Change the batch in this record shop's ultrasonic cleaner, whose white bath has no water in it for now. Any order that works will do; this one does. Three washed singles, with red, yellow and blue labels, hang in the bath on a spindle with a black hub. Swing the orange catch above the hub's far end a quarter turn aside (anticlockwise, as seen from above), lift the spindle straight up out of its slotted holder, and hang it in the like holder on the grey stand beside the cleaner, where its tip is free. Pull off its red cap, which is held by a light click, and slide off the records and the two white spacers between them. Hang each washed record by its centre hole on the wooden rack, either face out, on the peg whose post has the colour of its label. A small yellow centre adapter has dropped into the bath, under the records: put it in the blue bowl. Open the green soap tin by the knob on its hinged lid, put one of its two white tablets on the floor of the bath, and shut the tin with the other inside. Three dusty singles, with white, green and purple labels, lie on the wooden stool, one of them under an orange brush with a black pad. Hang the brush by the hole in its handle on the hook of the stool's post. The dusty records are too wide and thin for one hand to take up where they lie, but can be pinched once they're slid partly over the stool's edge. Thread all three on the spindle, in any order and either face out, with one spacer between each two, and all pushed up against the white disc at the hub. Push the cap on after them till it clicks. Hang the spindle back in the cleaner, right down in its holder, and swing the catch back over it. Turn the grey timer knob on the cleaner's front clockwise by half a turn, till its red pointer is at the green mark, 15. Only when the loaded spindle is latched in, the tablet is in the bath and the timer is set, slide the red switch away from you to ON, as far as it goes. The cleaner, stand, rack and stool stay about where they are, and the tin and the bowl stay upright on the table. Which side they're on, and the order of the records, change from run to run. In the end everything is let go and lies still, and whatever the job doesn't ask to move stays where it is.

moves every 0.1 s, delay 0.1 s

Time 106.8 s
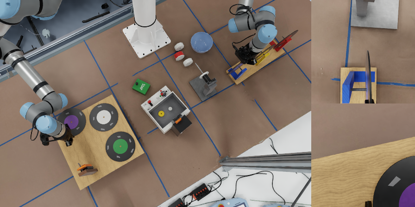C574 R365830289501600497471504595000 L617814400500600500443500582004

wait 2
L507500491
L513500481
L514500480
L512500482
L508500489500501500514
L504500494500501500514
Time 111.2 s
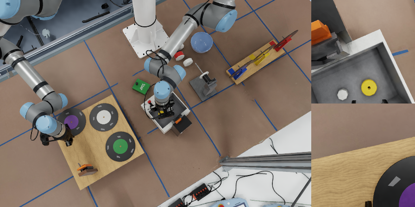C574 R365830289501600497471504595000 L496832330505600493404503474044

L497508502500500500506
L498504501
L498502501
L498501501
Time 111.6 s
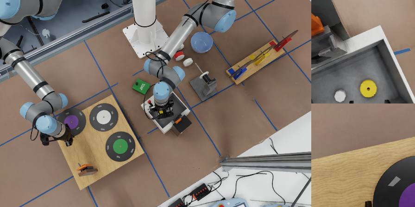C574 R365830289501600497471504595000 L495834330505600493404503474050

hold
hold
hold
hold
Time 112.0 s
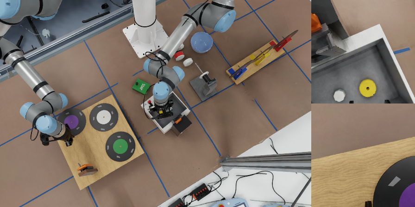C574 R365830289501600497471504595000 L495834330505600493404503474050

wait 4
L500507498498491502500
L500514496496481504500
L500523493494472507500
L502533494493465508500
L503540495494471506500
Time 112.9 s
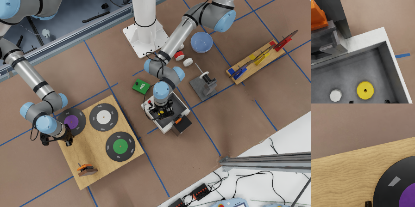C574 R365830289501600497471504595000 L494837329502599490409498459050

L503545496496479505500
L503546499498487503500
L503546501499493501500
L501534501499497501500
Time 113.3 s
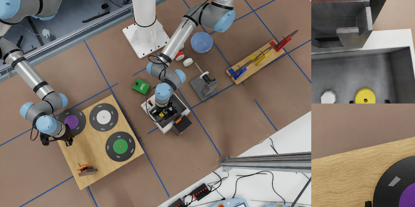C574 R365830289501600497471504595000 L495847328500599487418493444050

L500522501
L500514501500500500460
L500507501500500500460
L500503500500500500460
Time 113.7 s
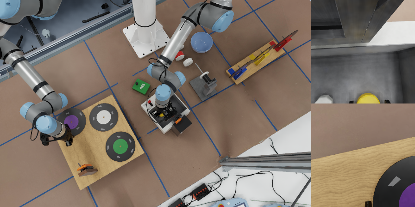C574 R365830289501600497471504595000 L495852328500599486418492443050

L500500500
L500499500500500500462
L500498501500500500462
L500498501500500500462
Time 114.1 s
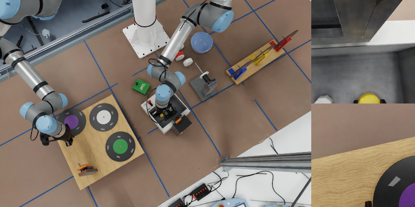C574 R365830289501600497471504595000 L495852328500599486418492443037

hold
hold
L502501501
L502501501
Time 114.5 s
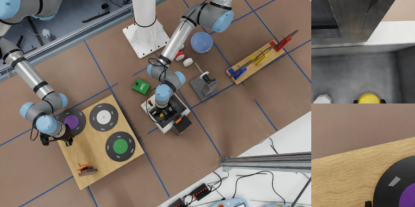C574 R365830289501600497471504595000 L495852328500599486418492443037

L502501501
hold
hold
hold
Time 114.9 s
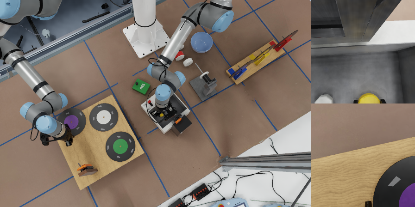C574 R365830289501600497471504595000 L495852328500599486418492443037

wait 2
R499498515490503499500 L500474499
R497496531481506498500 L500449499
R496494549469509496514 L501420501
R495491562461511494500 L503398504
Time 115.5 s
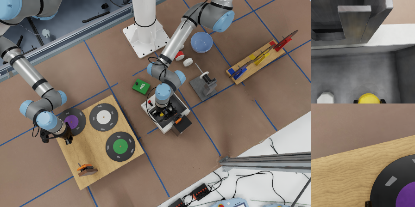C574 R364830293501599487473513596000 L495845328500599486418492443037

R496488568457512493507 L510396519500502500490
R497484568457513491507 L518399534501504499490
R502482552466509491500 L517426532501504499490
R504482547469508491500 L530451556502509499490
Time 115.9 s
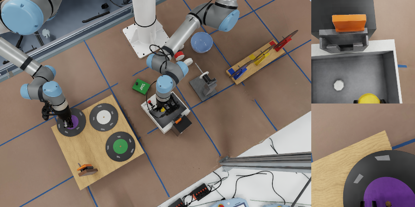C574 R361830309499589455484544588009 L497821332500599486417493445037

R505483544470506491500 L541473576502513499490
R505486542472505492505 L549486592503516499490
R505488541473505493505 L554492602503517499490
R505489543473504494507 L554492605503517499490
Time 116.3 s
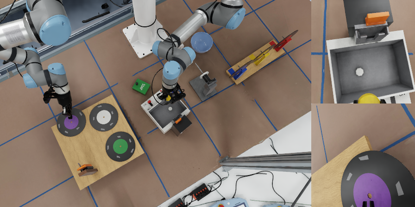C574 R360827318499577436492563577007 L507814350500599488412494453037

R504489544472504494507 L553491606503517499490
R504489544473504494506 L553489605503517499490
R503488543473504494505 L553488605503517499490
R503489535479503495500 L553489604503517499490
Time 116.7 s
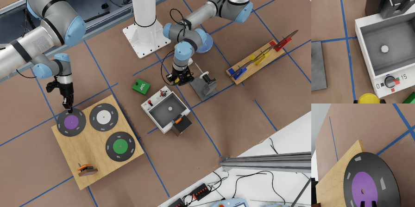C574 R360826327497564423497577564014 L520812375499600491406496466037

R503490526484502495500 L552489604503517499490
R502492517490501497500 L552494604503517499490
R502494509495500498500 L553498604503517499490
R501497505 L553505603503517499490
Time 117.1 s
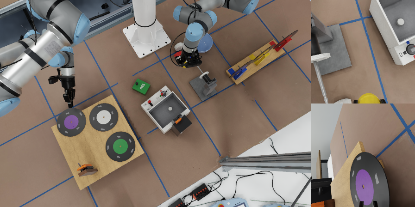C574 R360824333498554416501584554017 L533810400499600493402498480037

R501499503 L553510602503517499490
L553517601503517499490
L552521600503518499490
L552526599503517499490
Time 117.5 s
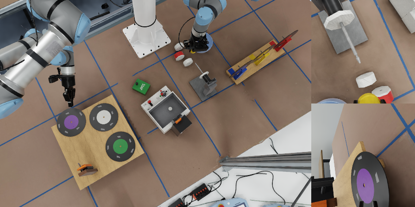C574 R360824334499553415501585553017 L546814425499600496400499494037

L551528598503517499490
L549528594502517499490
L548527591502516499490
L539522575502513499490
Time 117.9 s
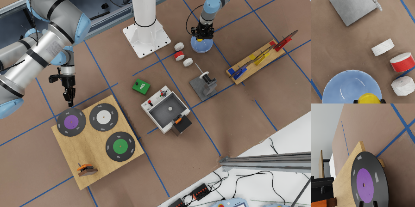C574 R360824334499553415501585553017 L558821448500600499400500508037

L532517561501511500490
L521511540501507500490
L512506524500505500490
L506503512
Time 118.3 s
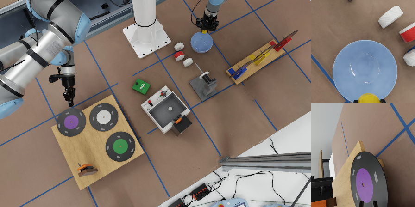C574 R360824334499554416501584554017 L566825462500600500401500516037

L502501506
L500501502
hold
hold
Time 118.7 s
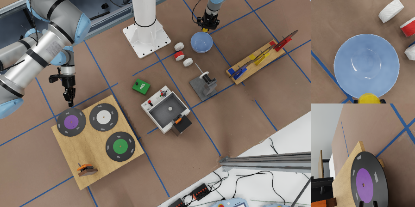C574 R360824334499553415501585553017 L566825463500600500402500518037

hold
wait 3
R500506503491501500500 L497517482
R500512506482501501500 L494533464
R501517509476502501500 L493553453
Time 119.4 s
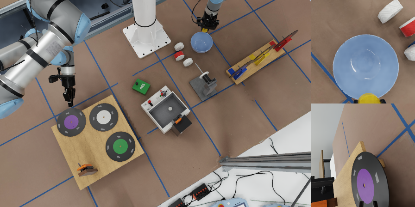C574 R360824334498550413501587550017 L565827461500600499402500518037

R501518511473502501500 L492567449
R502518512473502501500 L494569464
R502517513474502501500 L497568481
R503517513474501501500 L499561493
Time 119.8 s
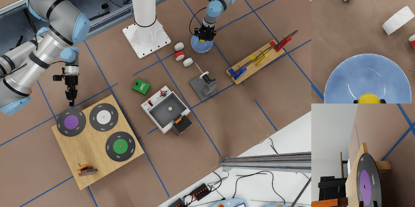C574 R360829336497530405501596530017 L564842451500600500402500518037

R502517512475501500500 L500556500
R502516508476501500500 L501540502
R502515504478501500500 L501527502
R501512490484501500500 L501515501501499500514
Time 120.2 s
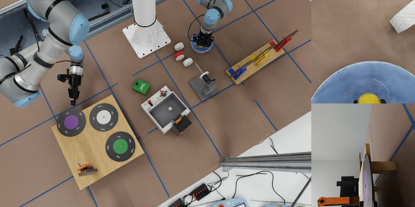C574 R360833338496509401501600509017 L564854451500600500402500518037

R500509477489501500500 L500508501501500500510
R499505466494501500500 L500504500501500500510
R499502458 L500502501500500500510
R499501466 L500501500500500500507
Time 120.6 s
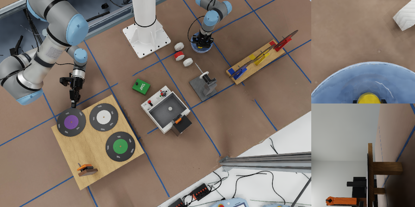C574 R360835332495500400501600500017 L564856451500600500402500518048

R499499475
R499499486500500500483
R500500493500500500483
R500500497500500500483
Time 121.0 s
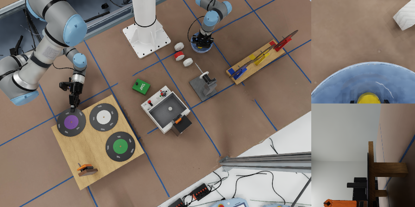C574 R360835326495500400501600500017 L564856451500600500402500518047

hold
R500500499500500500493
hold
hold
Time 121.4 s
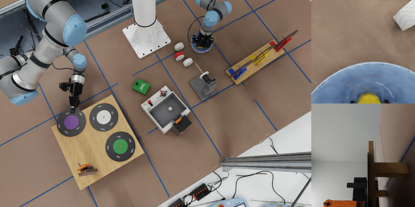C574 R360835326495500400501600500004 L564856451500600500402500518047

hold
R508480505501500500496 L500475501
R516460509502500501496 L500450501
R541441513511496503496 L501423500
R562429516520493505496 L503402499
R580427520526491506496 L505407495488500502500
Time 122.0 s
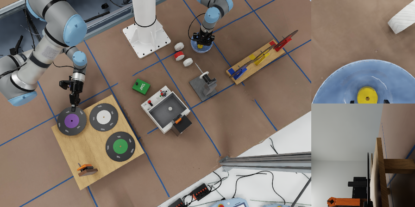C574 R365825328496505400499600505004 L564844451500600500402500518047

R592428523530489506496 L508418491476500504500
R600440531530489506496 L514446484462500507500
R604450536529489506496 L518470477452500509500
R607465543528489506496 L519484475450501510500
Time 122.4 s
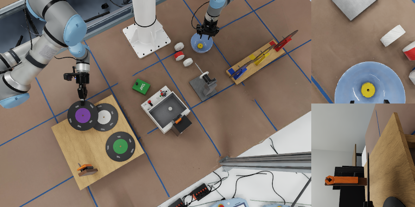C574 R387810334503529404492595529004 L566827448497598478402501518047

R609476548527490505496 L520491476451500510500
R609485551527490505496 L518494482459500509500
R609490553527490505496 L516494487467500507500
R609492553527490505496 L512496492479500505500
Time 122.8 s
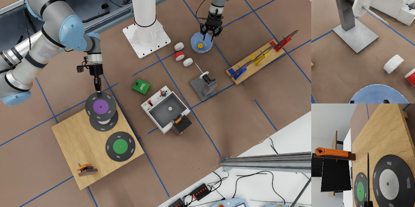C574 R413805346508550414484586549004 L570825442489581443402500519047

R609493554528490505496 L508497496487500503500
R609492554528489505496 L505499498493500501500
R609492554528489505496 L503500499497500500500
R609492554528489505496
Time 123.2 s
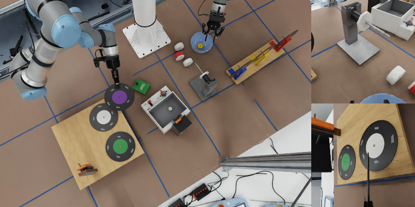C574 R438804359511569429476571566004 L572824441487575435402500519047

R609492555528489505496
R609491555528489505496
R609491555528489505496
R609490555528489505496
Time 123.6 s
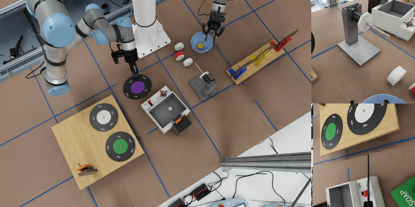C574 R464804371512584448467553578004 L572824441488574434402500519047

R608490555528490505496
R608490555528490505496
R608490555528490505496
R608490555528490505496
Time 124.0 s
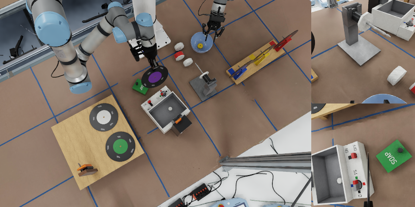C574 R489802385512595470458532585004 L572824441488574434402500519047

R608490555527490505496
R608494552525491505496
R608498550522492504496
R605509541516494503496
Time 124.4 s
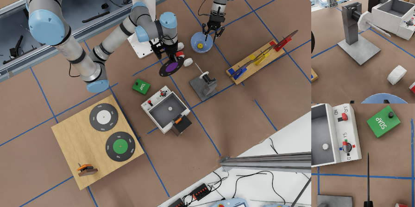C574 R515801397509599492450511586004 L572825441488575435402501519047

R602519533511496502496
R584523522507498501496
R566525513504499500496
R543519507
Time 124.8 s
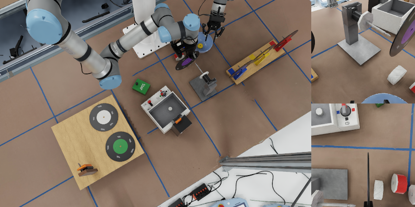C574 R538806405507600501448503585004 L572825441488575435402500519047

R526513503
R514507502
R507502501
R504500501
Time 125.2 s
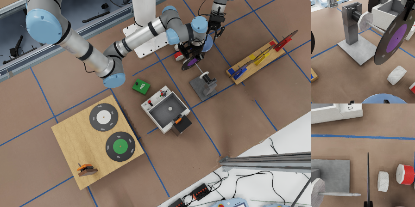C574 R544810405507600502448502585004 L572824441488575434402500519047

R502499501
R501498501
hold
hold
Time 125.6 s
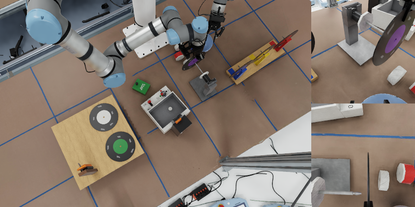C574 R544809405507600502448502585004 L572824441488574434402500519047

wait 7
R503501495499501500496
R506502489
R507502488
R508501488
R507500490
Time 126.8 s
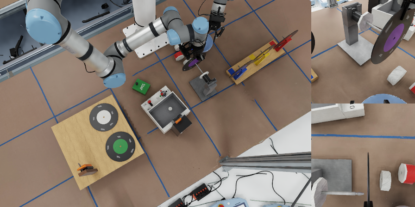C574 R545809403507600501448503586004 L572824441488574434402500519047

R507500492
R505499494
R504500495
R503500497
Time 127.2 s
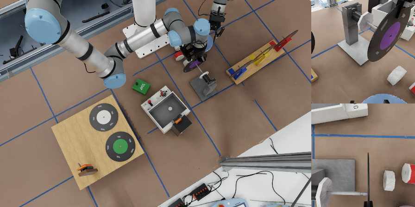C574 R546809401507600501448503586004 L572824441488574434402500519047

R502500498
hold
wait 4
R511500483
R521499465
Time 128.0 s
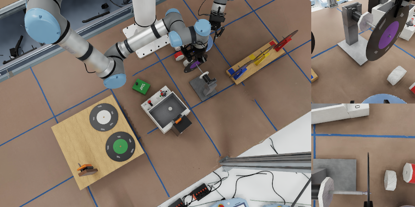C574 R547809401508600501448503585004 L572824441488574434402500519047

R527499454
R531498449
R527498453
R523498461
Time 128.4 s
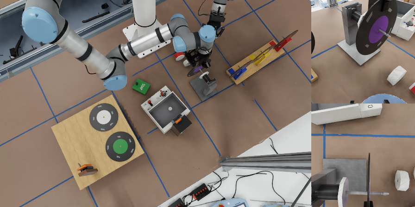C574 R554809390507600501448503586004 L572824441488574434402500519047

R516498474
R510499484
R506499492500500500514
R503499496500500500512
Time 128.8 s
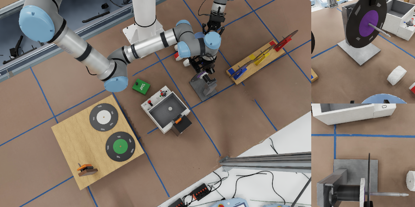C574 R557809383507600501448503586004 L572824441488574434402500519047

R501499499500500500512
R501499500500500500512
R500499501500500499506
hold
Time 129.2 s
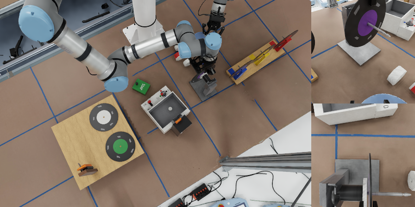C574 R558809383507600501448503586016 L572824441488574434402500519047

hold
hold
R499502500
R499502500
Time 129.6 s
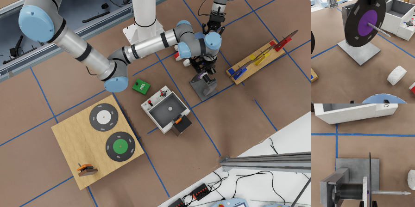C574 R558808383508600501448503586016 L572824441488574434402500519047

R499502500
hold
hold
hold
hold
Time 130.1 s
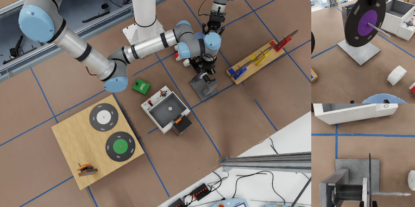C574 R558809383508600501448503586016 L572824441488574434402500519047

hold
R494478497 L478507507504492501500
R488457494 L457514514508484501500
R466451481500500501500 L432521521513475502509
R448450468 L414525527516469502509
R425476454499500501500 L405527530517466502516
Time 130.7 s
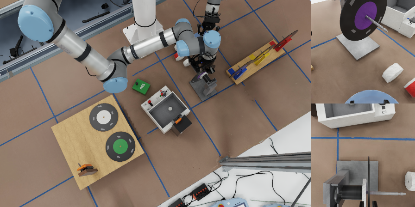C574 R553800381508600501448503585016 L561829444496580440400498504047

R406504441 L401528532518464502515
R399518437 L404526532517465502514
R397523436499500501500 L409524531517467502513
R398523436499500501495 L425519525514473502511
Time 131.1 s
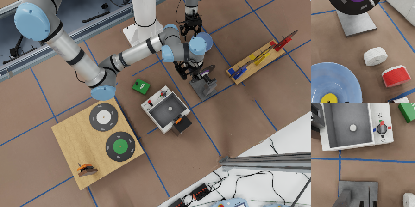C574 R531801367507600500448503585016 L537837452510588454403498475063

R399521437499500502495 L440514520511478501511
R400520438499500501494 L461510514507485500507
R401519439 L476506508504491500507
R401519439499500501495 L488503505502495500500
